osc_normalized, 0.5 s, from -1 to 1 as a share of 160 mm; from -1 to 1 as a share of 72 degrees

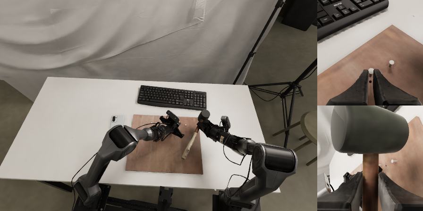R 338 -191 123, 65 61 -46, -19 -46 -87, 19. L 387 -83 40, 59 -56 -58, -69 -73 0, 6. Camera -104 15 946, 56 2 -83, 5 -100 1

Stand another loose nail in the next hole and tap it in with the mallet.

[0.000, 0.000, 0.000, 0.000, 0.000, 0.000, 1.00, 0.010, -0.011, -0.034, 0.000, 0.000, 0.000, 1.00]
